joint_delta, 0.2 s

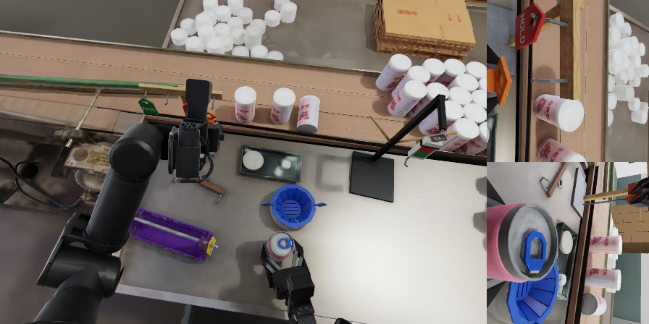R joints 23 -37 48 -128 -14 9 -38, 270 -38 69, 88 32 -35, 34 -94 1, 63. L joints -27 24 -14 -113 92 69 76, 520 174 193, 71 0 -71, 0 -100 0, 18. Camera 156 37 785, 42 6 -90, 14 -99 0

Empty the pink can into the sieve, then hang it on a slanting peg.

R501497498490499504498459 L500500500500500500500482
